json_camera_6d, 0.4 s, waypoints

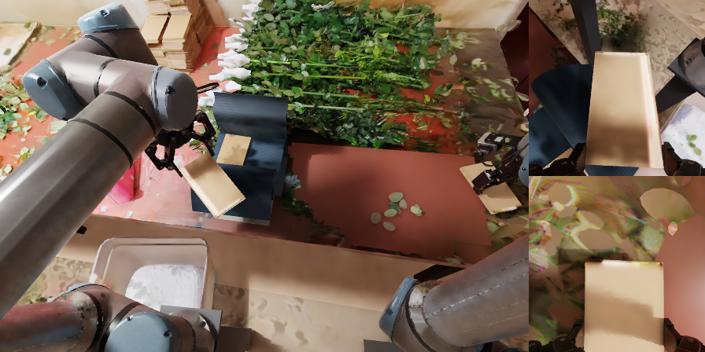R 604 29 766, 11 48 87, -97 24 -1, 78. L -154 -28 644, 29 68 67, -78 57 -25, 77. Camera 781, -11 -48 -87
{"right": {"position": [0.604, 0.029, 0.766], "rotation": [0.211, 0.846, -0.489, -0.971, 0.237, -0.007], "gripper": 0.078}, "left": {"position": [-0.154, -0.028, 0.644], "rotation": [0.551, 0.453, -0.701, -0.783, 0.572, -0.246], "gripper": 0.077}}

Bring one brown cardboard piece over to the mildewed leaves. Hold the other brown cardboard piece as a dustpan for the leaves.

{"right": {"position": [0.605, 0.029, 0.766], "rotation": [0.211, 0.847, -0.488, -0.971, 0.238, -0.006], "gripper": 0.038}, "left": {"position": [-0.037, 0.130, 0.592], "rotation": [0.582, 0.427, -0.692, -0.737, 0.637, -0.227], "gripper": 0.037}}
